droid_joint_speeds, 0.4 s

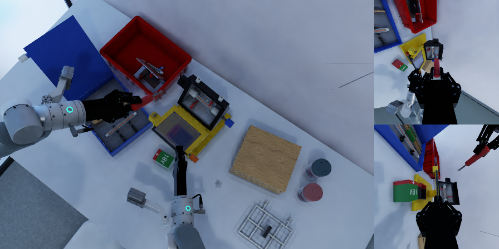R joints 77 40 -115 -98 5 17 -27, 536 -1 106, 76 61 -19, 26 -2 97, 6. L joints -35 34 19 -114 -140 -18 70, 541 133 246, 74 -42 -53, 56 -5 83, 20. Camera 383 -143 1030, 23 17 -96, 60 -80 0

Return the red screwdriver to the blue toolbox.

[0.00, 0.00, 0.00, -0.01, -0.02, 0.00, 0.01, 0.56, 0.00, 0.00, 0.00, 0.00, 0.00, 0.00, 0.00, 1.00]
